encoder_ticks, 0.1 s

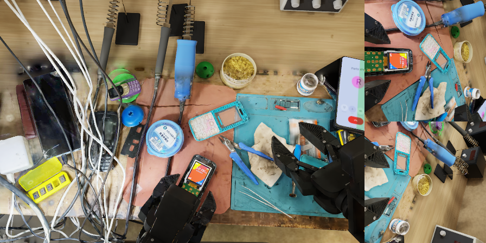R joints 33 -25 -1 -161 -23 67 3, 329 -133 85, 68 40 -61, 50 -86 0, 51. L joints 30 30 -32 -156 29 63 36, 234 38 21, 63 -31 -71, -44 -90 0, 62. Camera 156 51 752, 27 1 -96, 5 -100 0
2418,1759,2035,212,1790,2809,2086,51,2394,2392,1678,278,2381,2760,2463,62

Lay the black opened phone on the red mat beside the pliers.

2418,1759,2035,212,1790,2809,2086,52,2391,2359,1710,220,2418,2845,2481,63
